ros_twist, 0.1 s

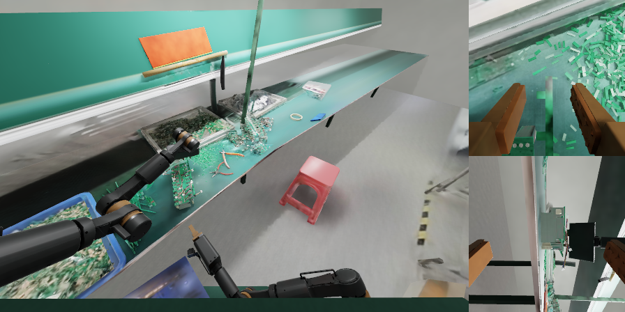R 353 156 13, 76 65 -1, 0 0 100, 72. L 735 257 55, 45 16 -88, 34 -94 0, 29. Base. Camera 103 -1 661, 73 0 -69, 0 -100 0

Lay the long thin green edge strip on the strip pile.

right_twist: {linear: {x: 0.000, y: 0.000, z: 0.000}, angular: {x: 0.00, y: 0.00, z: 0.00}}
right_gripper: {position: 0.072}
left_twist: {linear: {x: 0.001, y: 0.002, z: -0.017}, angular: {x: 0.00, y: 0.00, z: 0.00}}
left_gripper: {position: 0.027}
cmd_vel: {linear: {x: 0.000, y: 0.000}, angular: {z: 0.00}}
